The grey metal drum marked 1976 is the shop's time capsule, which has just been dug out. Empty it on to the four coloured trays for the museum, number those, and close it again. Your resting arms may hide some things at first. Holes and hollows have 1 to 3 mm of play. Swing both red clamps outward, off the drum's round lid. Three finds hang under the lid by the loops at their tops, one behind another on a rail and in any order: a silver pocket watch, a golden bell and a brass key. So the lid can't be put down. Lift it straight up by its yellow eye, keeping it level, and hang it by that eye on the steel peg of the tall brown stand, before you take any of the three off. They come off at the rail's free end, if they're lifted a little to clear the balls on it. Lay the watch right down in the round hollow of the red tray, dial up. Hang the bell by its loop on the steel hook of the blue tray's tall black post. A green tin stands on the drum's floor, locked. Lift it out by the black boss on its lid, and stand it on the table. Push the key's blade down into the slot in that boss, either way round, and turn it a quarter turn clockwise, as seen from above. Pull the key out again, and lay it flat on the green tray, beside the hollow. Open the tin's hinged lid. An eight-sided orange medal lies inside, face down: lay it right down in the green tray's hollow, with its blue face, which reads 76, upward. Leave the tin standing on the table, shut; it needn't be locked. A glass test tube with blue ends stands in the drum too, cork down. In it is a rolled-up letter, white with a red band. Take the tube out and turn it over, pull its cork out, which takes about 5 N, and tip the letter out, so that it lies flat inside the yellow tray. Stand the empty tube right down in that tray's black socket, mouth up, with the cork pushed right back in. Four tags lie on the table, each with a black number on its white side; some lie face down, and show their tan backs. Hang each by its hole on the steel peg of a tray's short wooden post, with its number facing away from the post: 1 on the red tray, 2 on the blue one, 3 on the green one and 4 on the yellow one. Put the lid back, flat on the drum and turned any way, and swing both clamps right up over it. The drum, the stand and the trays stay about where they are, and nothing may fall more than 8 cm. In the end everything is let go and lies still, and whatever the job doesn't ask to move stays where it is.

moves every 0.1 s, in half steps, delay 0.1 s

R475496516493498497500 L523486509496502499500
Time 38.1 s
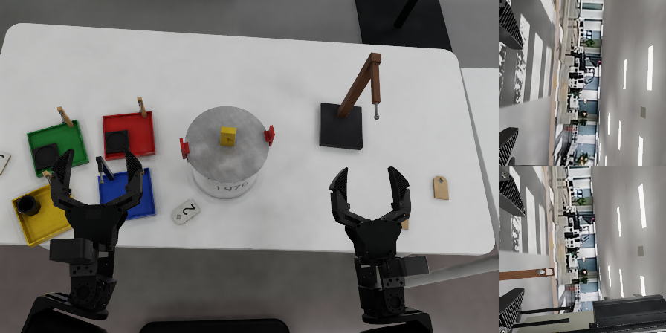C567 R570674333493480598599509509085e585669188 L448668334493484598600500507084e428670189

R450490530486496495500 L547470516490502500500
R434476536486494495500e530502530 L558454519489502498500
R460480522493496497500e535498527 L538466512e481502525
R456482523493496497500 L538466512496504499500e477502532
R446490531485496495500 L551468517490506502500
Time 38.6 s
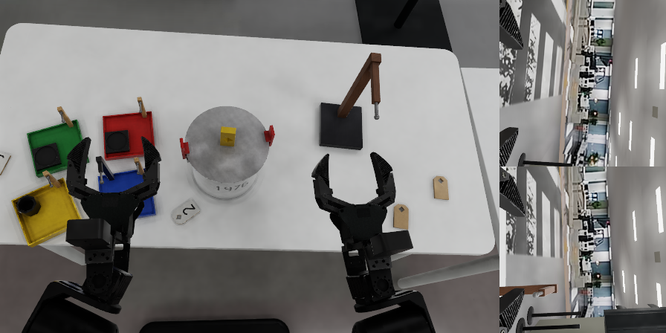C567 R560673339490491599599507511085e589669192 L457663338494492600600500506084e428672193

R434474536486494495500 L560452519492504500500
R460478524493496497500 L538468512
R456488512491496498500e510504533 L540468513495502497500e500508543
R440500508485496495500e505506538 L550470519489502498500e504510563
R424490508486494495500 L560450521492506500500
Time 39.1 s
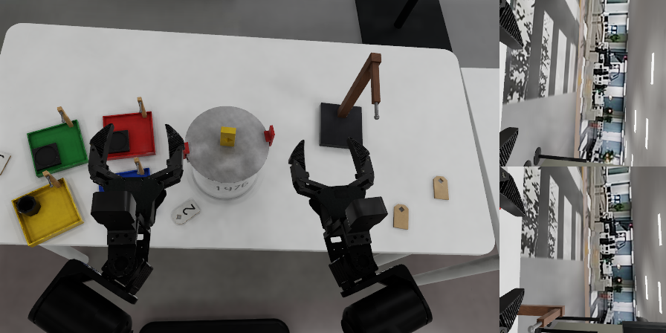C567 R547672345487505599599504513085e589672200 L468657342496501600600501504084e430674203

R428498492487494497460 L555466524490506500460
R432508475487494497460 L552482529490504500460
R437516466487496497460 L550490531489502498460e521500573
R460508479493498497460e502500510 L531494519494502499460e494494555
R461516482491496498460e506500515 L516520496497502503460
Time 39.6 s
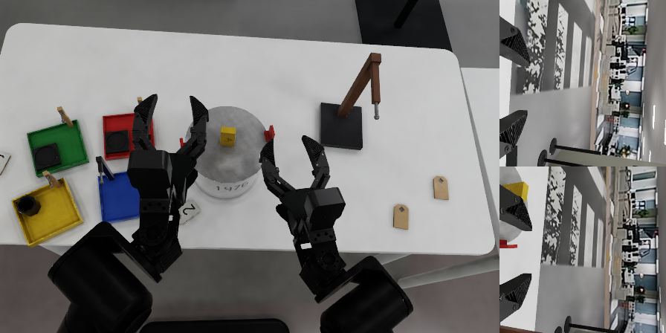C567 R531675340484518597599502516049e585674205 L481652348499511599600500501048e436676219

R454530478486496495460 L515556478490502500460
R445536474485494495467 L518570473487504499468
R466544494487494497481 L516566472488504501483e471496482
R489558513489496496495 L516570470488504501500e468494485
R499566521487498497500e507500529 L514566472490502500500
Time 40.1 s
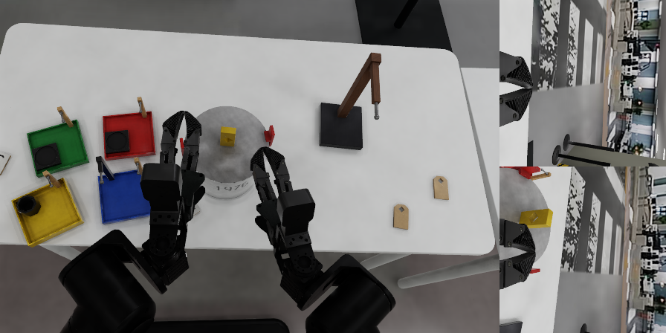C567 R522684337481529594598500520000e583675209 L485665343502519598600500498000e433675216

R496548538491500498500e502502545 L516568470488502501500
R494528555 L515570468488504501500
R489522558 L513566468488502501500
R491512533 L515570476488502501500e487496489
R498502511 L514566482490502500500e487496497
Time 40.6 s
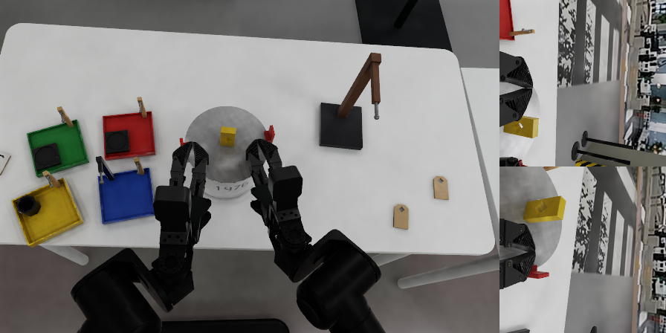C567 R521695347481534592598500520000e582675218 L488681335504529596600500496000e431675210

Re517496512 L509558488492502502500
Re520494514 L506538492494502499500
L504524509
L503514522
L500510527
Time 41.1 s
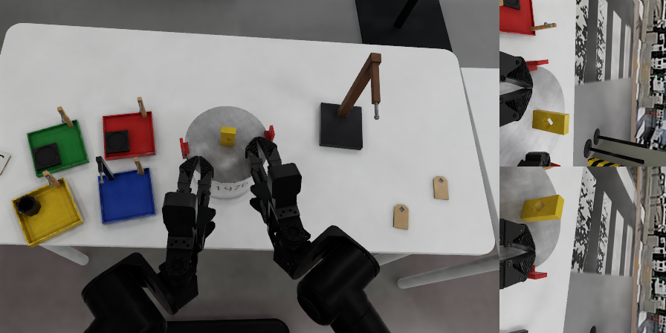C567 R520694347481534592598500520000e584675220 L490692335505534594600500495000e430675211

L501508522e494498526
L500506518e491498525
Re517494510 L500504516
Re517494510 L501506514
L503506514
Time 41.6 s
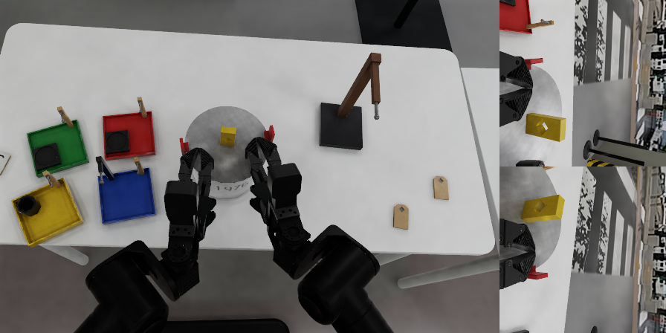C567 R520695347481534592598500520000e585674221 L490694339505534594600500495000e430675215

L503506514
L502502510
L501500504e492498510
Le492496508
hold
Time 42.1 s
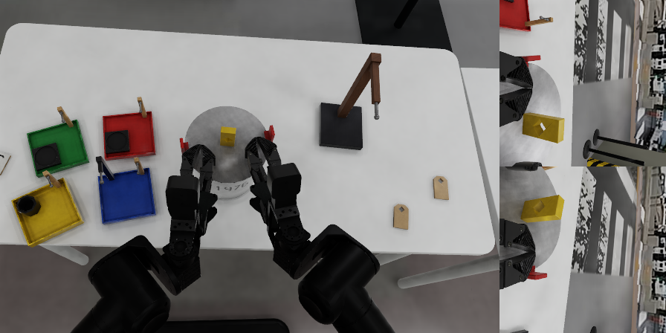C567 R520695347481534592598500520000e585674222 L491695341505534594600499495000e430675217

hold
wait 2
R506504515 L494504512
R511510530 L487510524
R523506528 L475506514
R532500515 L463500500
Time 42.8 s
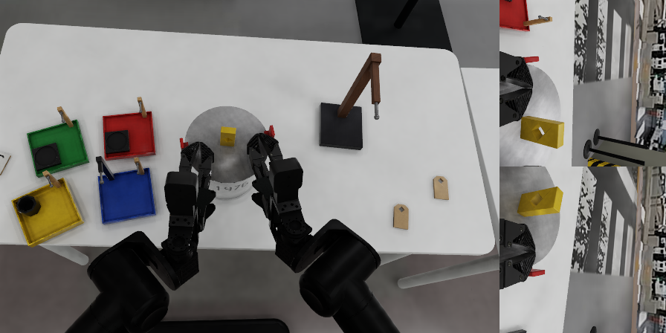C567 R522696351481534592598500521000e586674223 L490696344506534594600499494000e429674218

R540500511 L458500495
R541504509 L458500495
R537512508 L457506493
R534516506 L462508495
R526512504 L472508496
